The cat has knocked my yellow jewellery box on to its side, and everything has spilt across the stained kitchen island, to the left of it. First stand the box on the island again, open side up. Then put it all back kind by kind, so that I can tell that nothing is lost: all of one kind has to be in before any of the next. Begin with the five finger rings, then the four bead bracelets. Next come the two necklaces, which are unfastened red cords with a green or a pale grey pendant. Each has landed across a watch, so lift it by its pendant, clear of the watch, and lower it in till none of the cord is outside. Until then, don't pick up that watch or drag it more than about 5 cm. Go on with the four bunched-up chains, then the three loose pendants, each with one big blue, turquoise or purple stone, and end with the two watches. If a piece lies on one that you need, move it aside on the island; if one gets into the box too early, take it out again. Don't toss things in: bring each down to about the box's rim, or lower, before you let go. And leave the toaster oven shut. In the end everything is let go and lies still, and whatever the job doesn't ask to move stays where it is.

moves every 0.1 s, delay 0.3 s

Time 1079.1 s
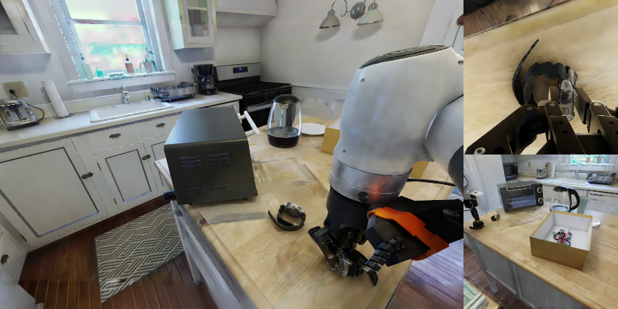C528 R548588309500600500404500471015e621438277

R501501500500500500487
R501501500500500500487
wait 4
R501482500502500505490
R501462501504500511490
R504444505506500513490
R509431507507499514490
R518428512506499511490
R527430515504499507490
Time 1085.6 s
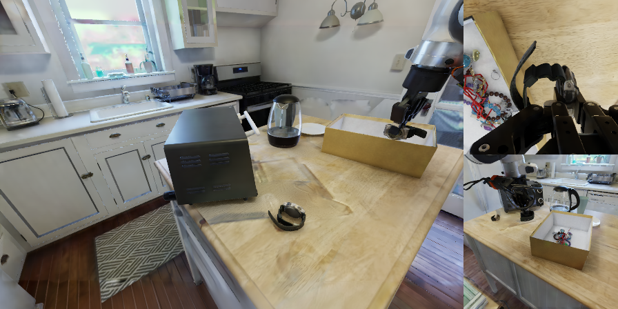C528 R619553380494599513412501452013e650435269

R534503547502496496490
R529503541502497497490
R530503542502497496490
R531503543502497496490
R534503547501497496490
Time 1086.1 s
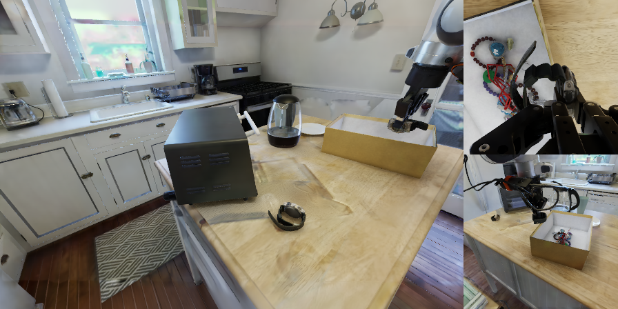C528 R630553392497599514414504449013e646436277

R530503541501497496490
R531505541501497496490
R532507541500497496490
R535507544500496496490
R531507538499497496490
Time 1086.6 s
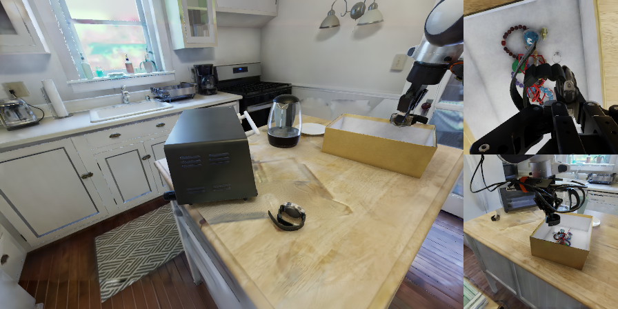C528 R640553403498599516416507446013e642437286

R528518535499497496490
R525529533499497496490
R524537532499497497490
R520533528500498497490
R515533524500499497490
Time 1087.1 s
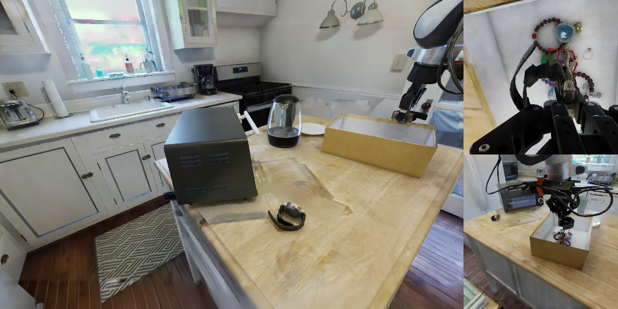C528 R650555414499599516418508443013e639440296

R508532519500499497490
R504530516
R503527515
R504523514
R504520513
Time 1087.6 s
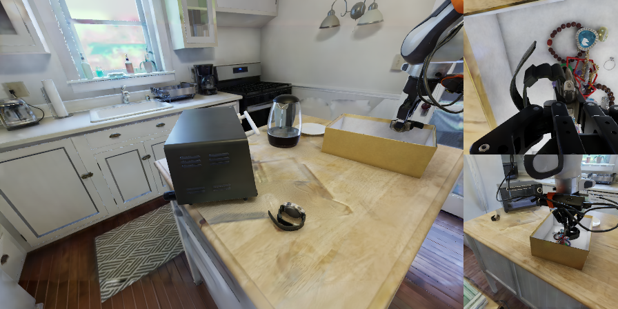C528 R655565418500599513419508442013e635445307

R504517512
R504516512501500499490
R504516511
R504516512
R503514511
